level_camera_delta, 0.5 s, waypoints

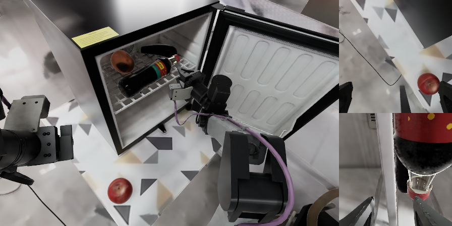R 74 425 499, -60 1 80, 1 -100 2, 39. L -241 378 178, -12 87 47, 98 2 20, 90. Camera 697, 7 80 60, 100 -8 0

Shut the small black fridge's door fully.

R541497450505503497501 L500500500
